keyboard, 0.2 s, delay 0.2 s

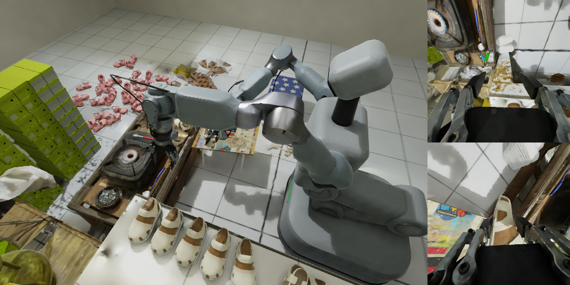R -25 1017 837, -44 88 -16, -81 -47 -37, 47. L -194 722 484, -12 98 -14, 92 6 -38, 73. Camera 1093, 0 77 64, 100 0 0

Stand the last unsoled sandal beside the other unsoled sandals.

R> a20 r5 s13 i5 q3 j6 x44 L> d2 f14 w25 i3 q1
